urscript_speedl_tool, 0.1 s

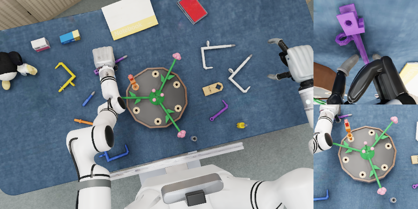R 384 758 226, -65 73 22, -16 -42 89, 100, tips -28 71 139, -35 165 137, -30 83 79, -44 83 63, -60 81 54. L -186 997 288, 44 89 14, -32 1 95, 28, tips 18 96 122, 42 122 140, 32 81 77, 43 81 61, 56 86 48. Camera 1008, 0 99 10, 100 0 0

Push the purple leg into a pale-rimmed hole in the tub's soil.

speedl(in_tool([0.000, 0.000, 0.000, 0.00, 0.00, 0.00]), a=5) # right
rq_move(0) # right
set_thumb([0.000, 0.000, 0.000]) # right
set_index([0.000, 0.000, 0.000]) # right
set_middle([0.000, 0.000, 0.000]) # right
set_ring([0.000, 0.000, 0.000]) # right
set_little([0.000, 0.000, 0.000]) # right
speedl(in_tool([0.010, -0.004, 0.011, 0.00, 0.00, 0.00]), a=5) # left
rq_move(191) # left
set_thumb([0.000, 0.000, 0.000]) # left
set_index([0.000, 0.000, 0.000]) # left
set_middle([0.000, 0.000, 0.000]) # left
set_ring([0.000, 0.000, 0.000]) # left
set_little([0.000, 0.000, 0.000]) # left
